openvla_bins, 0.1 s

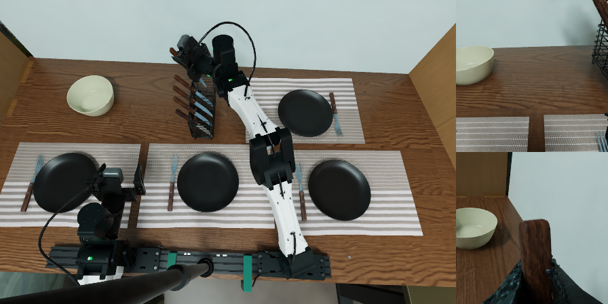R -159 -299 785, -89 -36 28, 41 -90 13, 15. L -307 48 723, -2 -84 53, 100 2 8, 92. Camera 861, 1 -38 -92

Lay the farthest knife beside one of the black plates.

129 122 113 130 130 137 0 128 128 128 128 128 128 253
